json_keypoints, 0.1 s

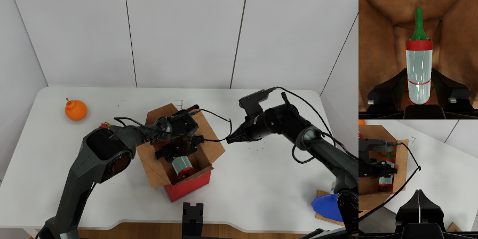R 316 -170 212, 41 21 -88, 46 -89 0, 0. L 323 24 68, 15 8 -99, 41 -91 -1, 56. Camera -235 9 980, 62 1 -79, 2 -100 0
{"right": {"points": [265.9, -195.5, 317.7, 311.0, -161.0, 211.5, 320.2, -178.7, 211.5]}, "left": {"points": [305.1, 14.1, 186.6, 338.8, -10.7, 68.0, 307.7, 58.3, 68.9]}}

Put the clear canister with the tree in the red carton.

{"right": {"points": [265.8, -195.5, 317.5, 310.9, -161.1, 211.3, 320.2, -178.8, 211.4]}, "left": {"points": [303.9, 14.4, 184.5, 340.2, -16.2, 65.7, 303.8, 64.5, 66.8]}}
